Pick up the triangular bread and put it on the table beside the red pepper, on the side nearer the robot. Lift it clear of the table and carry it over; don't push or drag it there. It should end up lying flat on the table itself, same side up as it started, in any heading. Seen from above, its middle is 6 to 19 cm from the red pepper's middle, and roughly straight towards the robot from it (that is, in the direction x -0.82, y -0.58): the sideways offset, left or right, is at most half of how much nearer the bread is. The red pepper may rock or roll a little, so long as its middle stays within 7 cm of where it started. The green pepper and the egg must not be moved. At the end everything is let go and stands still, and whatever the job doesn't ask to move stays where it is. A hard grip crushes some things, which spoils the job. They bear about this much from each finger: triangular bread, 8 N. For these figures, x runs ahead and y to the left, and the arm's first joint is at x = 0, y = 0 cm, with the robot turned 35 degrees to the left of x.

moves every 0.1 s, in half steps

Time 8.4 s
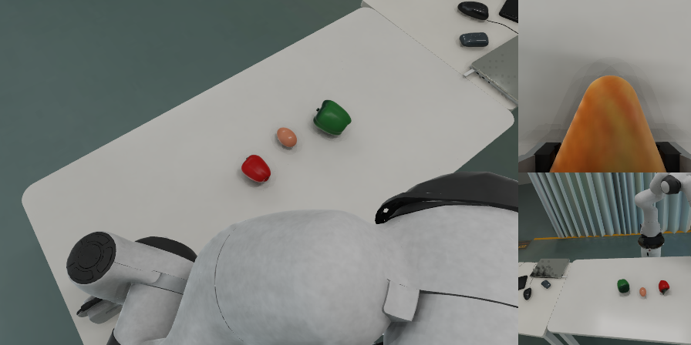C562 R443684277500600500583500555066e535562253

R510444504
R518440507
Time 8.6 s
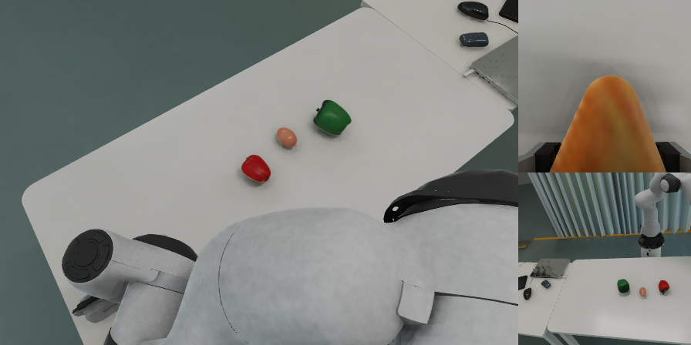C562 R443680277499600501583500555066e536560253

R527440510
R530452510
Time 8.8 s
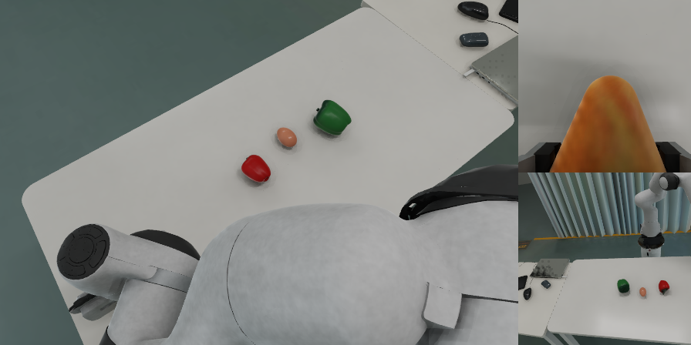C562 R444677278499600501583500555066e537558252

R530464510
R525478506
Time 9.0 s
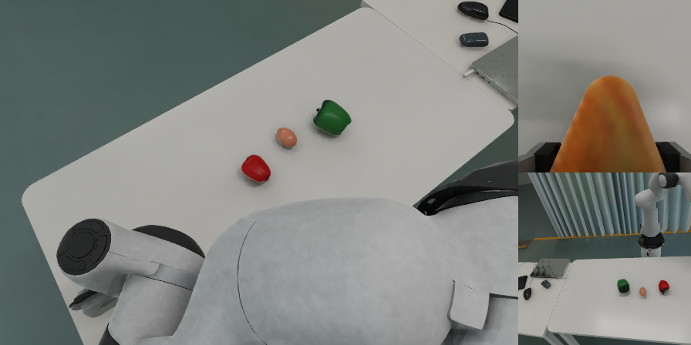C562 R446673279499600502584500554066e540555252

R521486504496498496500
R516494501494496497500
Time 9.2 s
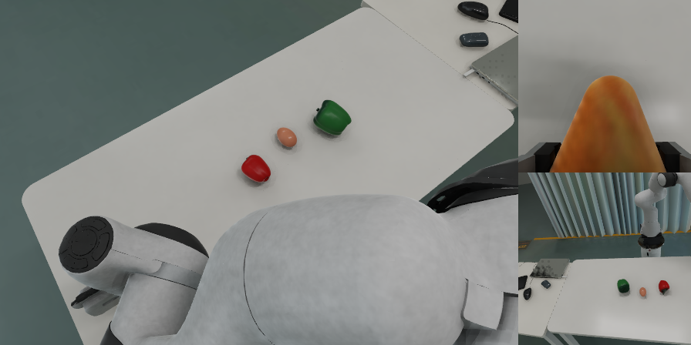C562 R447672279500600502584499554066e541554252

R511496500494496497500
R508498500496496499500
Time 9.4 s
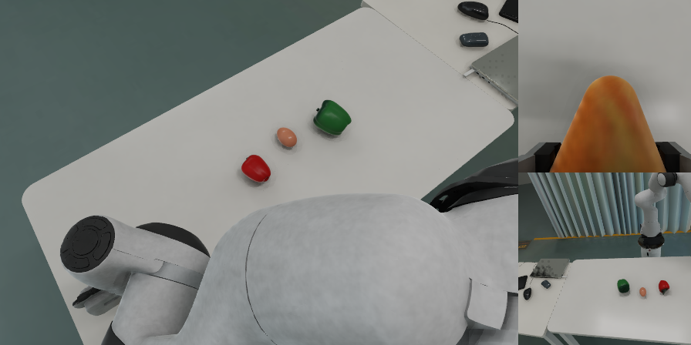C562 R447672279500600502584499554066e541554252

R506496500496496499500
R503496500496496499500
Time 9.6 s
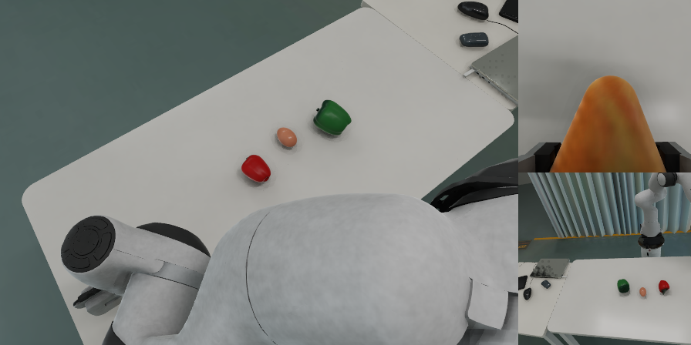C562 R447672279500600502584499554066e541554252

R503496500496496499500
R503496500
